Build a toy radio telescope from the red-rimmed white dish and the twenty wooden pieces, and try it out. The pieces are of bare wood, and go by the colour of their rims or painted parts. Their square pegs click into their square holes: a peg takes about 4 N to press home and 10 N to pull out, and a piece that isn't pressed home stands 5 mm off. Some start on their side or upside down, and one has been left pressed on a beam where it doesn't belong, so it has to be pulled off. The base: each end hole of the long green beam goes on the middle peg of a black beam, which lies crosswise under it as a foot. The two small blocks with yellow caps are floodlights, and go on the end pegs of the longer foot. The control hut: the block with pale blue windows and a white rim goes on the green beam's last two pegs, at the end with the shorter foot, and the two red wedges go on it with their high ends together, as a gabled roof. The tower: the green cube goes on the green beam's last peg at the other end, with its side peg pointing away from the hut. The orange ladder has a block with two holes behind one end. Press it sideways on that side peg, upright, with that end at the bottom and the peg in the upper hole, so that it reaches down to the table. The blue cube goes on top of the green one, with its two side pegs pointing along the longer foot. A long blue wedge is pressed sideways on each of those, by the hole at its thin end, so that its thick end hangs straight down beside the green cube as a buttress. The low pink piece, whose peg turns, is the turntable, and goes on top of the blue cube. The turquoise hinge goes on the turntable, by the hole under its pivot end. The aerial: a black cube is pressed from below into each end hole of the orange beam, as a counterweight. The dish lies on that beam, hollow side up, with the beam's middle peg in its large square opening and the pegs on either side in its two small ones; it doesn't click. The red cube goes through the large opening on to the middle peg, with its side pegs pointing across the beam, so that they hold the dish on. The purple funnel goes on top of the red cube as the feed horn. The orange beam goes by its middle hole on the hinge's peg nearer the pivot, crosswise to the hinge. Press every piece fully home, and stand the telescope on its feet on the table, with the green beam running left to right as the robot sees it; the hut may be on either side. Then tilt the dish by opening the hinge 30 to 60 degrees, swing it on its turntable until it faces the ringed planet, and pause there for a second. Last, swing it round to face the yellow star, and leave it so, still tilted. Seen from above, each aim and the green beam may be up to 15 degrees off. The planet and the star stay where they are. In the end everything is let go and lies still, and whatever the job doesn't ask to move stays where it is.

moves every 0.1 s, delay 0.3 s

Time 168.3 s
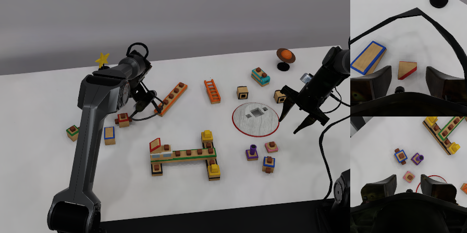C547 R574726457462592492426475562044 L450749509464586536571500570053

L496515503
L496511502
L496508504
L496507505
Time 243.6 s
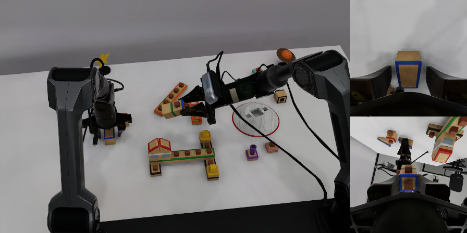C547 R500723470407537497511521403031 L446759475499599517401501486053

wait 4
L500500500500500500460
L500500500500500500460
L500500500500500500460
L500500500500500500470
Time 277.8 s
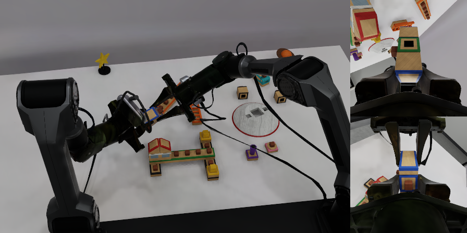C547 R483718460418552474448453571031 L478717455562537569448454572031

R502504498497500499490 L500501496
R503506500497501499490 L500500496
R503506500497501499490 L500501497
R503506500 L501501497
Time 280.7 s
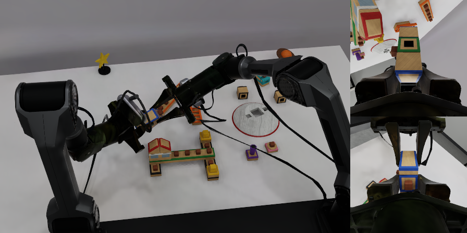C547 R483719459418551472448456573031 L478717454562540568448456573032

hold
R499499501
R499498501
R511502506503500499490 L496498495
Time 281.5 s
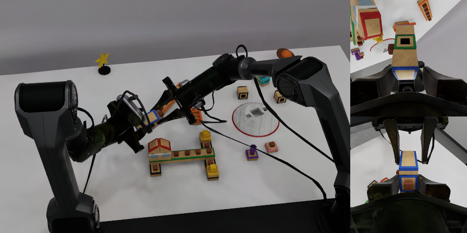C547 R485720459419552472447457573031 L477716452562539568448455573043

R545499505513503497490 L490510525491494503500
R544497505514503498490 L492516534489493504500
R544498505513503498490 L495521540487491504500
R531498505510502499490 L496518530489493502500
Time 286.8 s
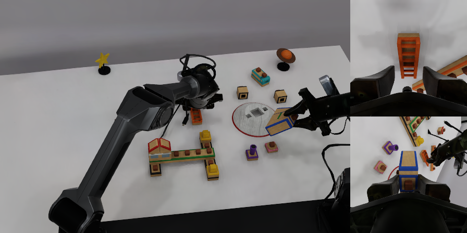C547 R574723461432566533446425538031 L513751499495587549401501489047

L499507505
L499506505
L498507505
L498506505
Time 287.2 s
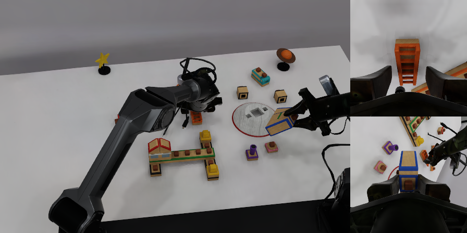C547 R574723461432566533446425538031 L513756500494587549401499489053

L499506506
L500505506
L500502506
L500500505
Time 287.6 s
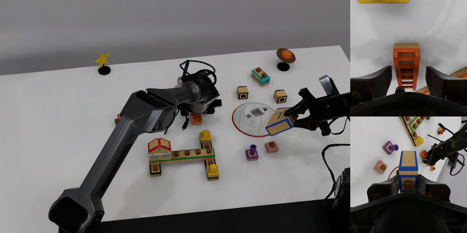C547 R574723461432566533446425538031 L512758500493587548401499489053

L500499505
L500498505
L500498505
L500499504
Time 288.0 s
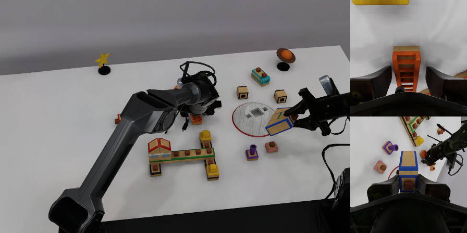C547 R574723461432566533446425538031 L512759500493588548401498489053

L500499503
hold
hold
hold
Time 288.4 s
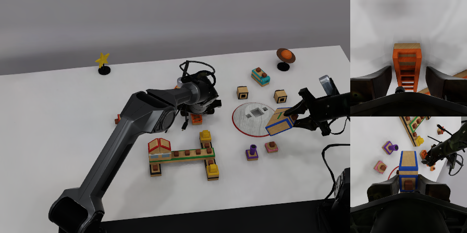C547 R574723461432566533446425538031 L512759501494587549401500489053

hold
L500500499500500500460
L500500499500500500460
L500500499500500500461
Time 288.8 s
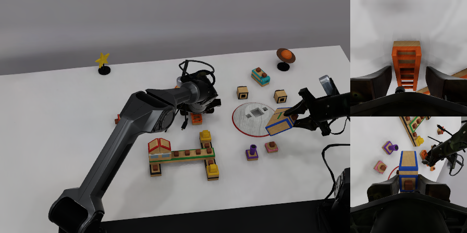C547 R574723461432566533446425538031 L512759501494587549401500489053

L500501499500500500470
L500501499500500500470
L500501499500500500470
L499486499
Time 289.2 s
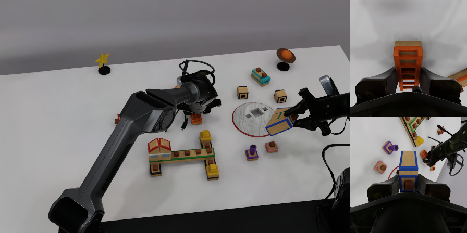C547 R574723461432566533446425538031 L512759501495587549401500489031

L499471499
L500458499500503500490
L499451500501506501490
L498454499500507502490
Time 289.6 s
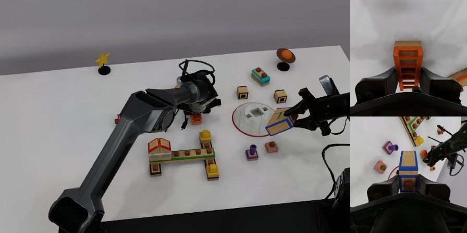C547 R574723461432566533446425538031 L513756502495586550401501489031

L496465499502512503490
L495475499503517503490
L496480499505522503490
L498481500506524502490
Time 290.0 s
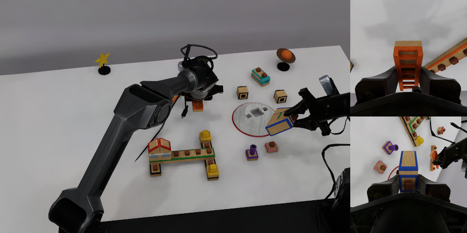C547 R574723461432566533446425538031 L513741502499585552400500497031

L498478499508524502490
L499476498509523502490
R493498502495502502490 L499475496511522502490
R485495505490503504490 L499475494512522502490
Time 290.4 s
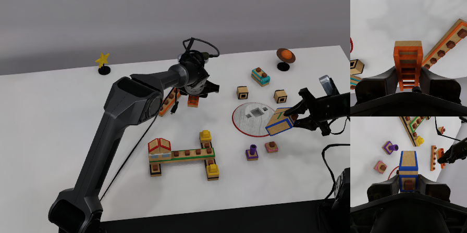C547 R574723461432566533446425538031 L511736501509583555402496522031

R476491508484506506490 L498475492513522503490
R470489511481507506490 L496474492514522504490
R467489511479508507490 L495473491515521504490
R466490511478508506490 L495472489516521504490
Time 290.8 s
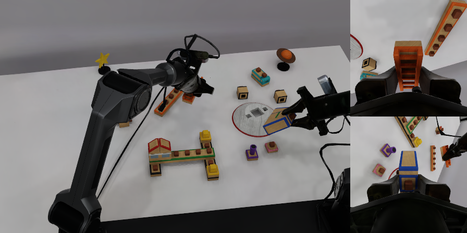C547 R571721462431565530451426547031 L510730499521577560411491544031

R466492511477508506490 L494471487517520504490
R466492511477508507490 L494471485518519504490
R466492511477508507490 L493470483519518504490
R465491511477508507490 L492470482520517505490
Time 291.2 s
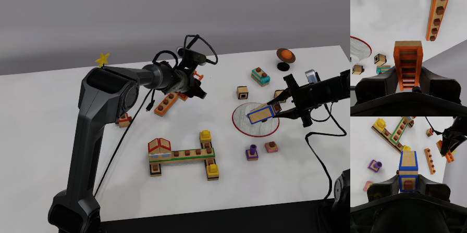C547 R559717466427565522462436567031 L508723494533569564423479561031

R465490511477508507490 L491470481521515504490
R465490510477508507490 L490470480521514504490
R465491510477508507490 L489469477522513504490
R465491510477508507490 L488469476522512505490
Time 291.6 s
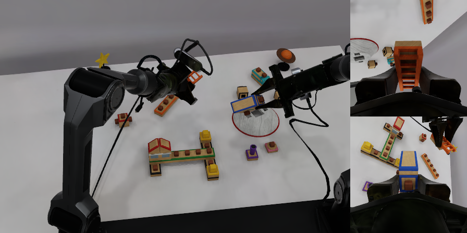C547 R548713470423563513475452584031 L505715488543559569440462570031

R464490511477508507490 L487469475523511505490
R463489512477508508490 L486469474523510505490
R463488512477509508490 L485470472524509505490
R463488512477509508490 L485470471524508505490
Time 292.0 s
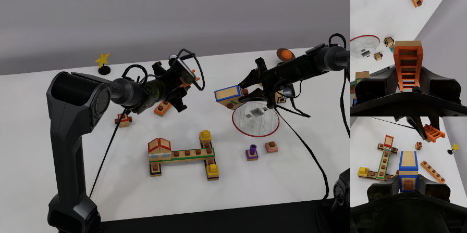C547 R537710473419559506487473595031 L502707479551546573454443568031

R462488512477509508490 L485473473525506506490
R462488512477509508490 L485475476525505506490
R463488512477509508490 L491488499519503504490
R466488511479509508490 L496498518512501502490
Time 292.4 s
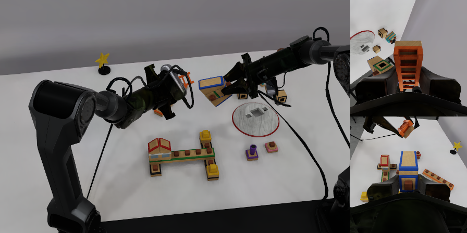C547 R526706477415552500498496600031 L497699469557531576464425556031

R474491508484507506490 L500504524506500500490
R476492507486506505490 L501502517503500500490
R477493507487505505490 L500498509
R478493507487505505490 L500496505
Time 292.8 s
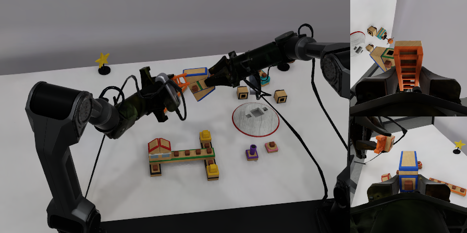C547 R516703480411545498507518598031 L495698471558521578469417546031

R481494506489504504490 L500496504
R487496504493502503490 L499496505
R489496504494502503490 L499496505
R489496504494502503490 L499497503
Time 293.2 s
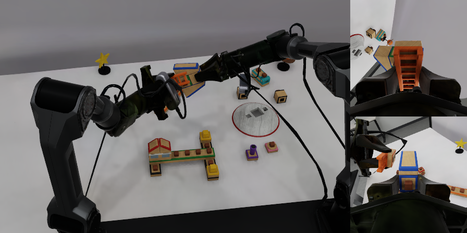C547 R510701482409541497511531594031 L495699472559521578469416546031

R488496504494502503490 L500498502
R487496503494502502490
R487496503494502502490
R489496503495502502490
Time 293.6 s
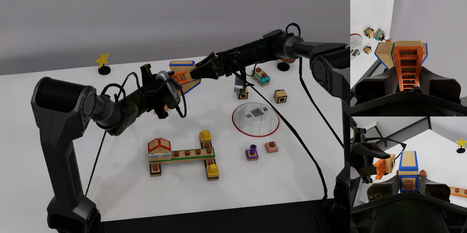C547 R508700483408539497513537592031 L495698473559520578469416544031

R492497503496502502490
R494499503
R495500503
R496500502
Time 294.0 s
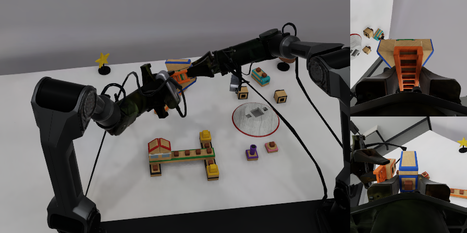C547 R505699484407537497513541590031 L495698473559520578469416544031

R496499502
R496499502
R497499502
R498500502
hold
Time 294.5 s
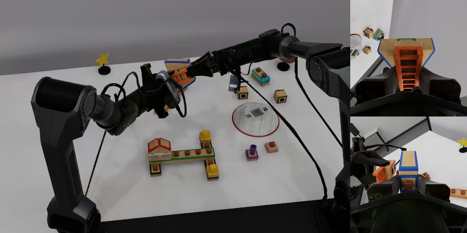C547 R504699484407536497514543589031 L495698473559520579469416544031

hold
hold
hold
L501501502
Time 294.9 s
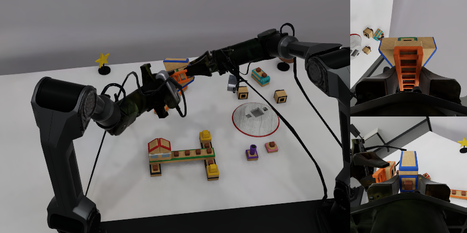C547 R504699484407536497514543589031 L495698473559520579469416544031

L502502505499499500490
L502502505
L501502504
L502504501
L502504500
L502504501
L502504501
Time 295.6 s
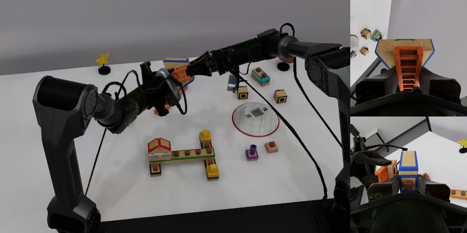C547 R504699484407536497514543589031 L495698475558519580468416543031

L502504501
L502504501
L502504501
L501504500
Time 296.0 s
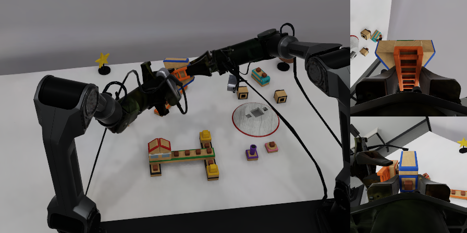C547 R504699484407536497514543589031 L495698476558519580468416544031

L501503500
R500499498 L501503499
R500499498 L501503499
R500499498 L501503499
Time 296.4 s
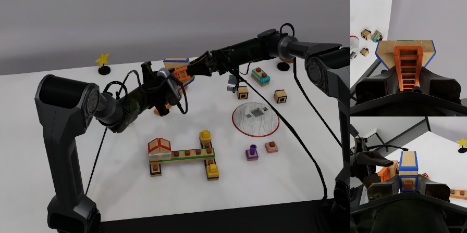C547 R504699485407536498515543589031 L496699476558519579468416544031

L501502499
L501502500
L501502500
L501502499
L501502499
L501502499
L501502499
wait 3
L499499497
L499496494
L498496492
L498495490
L498494489
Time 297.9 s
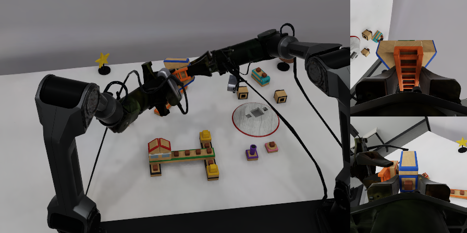C547 R504699485407536498514543589031 L496699476558520579468416544031

R501500502 L498494491
R501501503 L499495496
R501501503 L499496500
R501501503 L499496501
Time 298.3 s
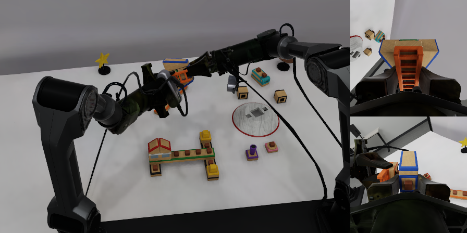C547 R504699484407536496513543589031 L496699473558522579469416545031

R501501503 L499496501
R501501502 L499496501
R500501502 L499496501
L499496501
L499496500
L499496500
L499496501
L499496501
L499497500
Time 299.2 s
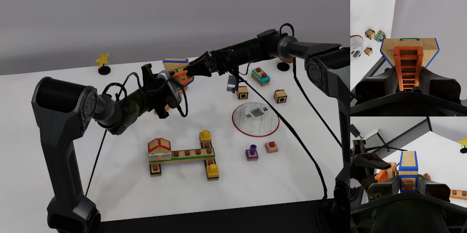C547 R504699484407536497514543589031 L496699473558522579469416545031

L500497500
hold
hold
hold
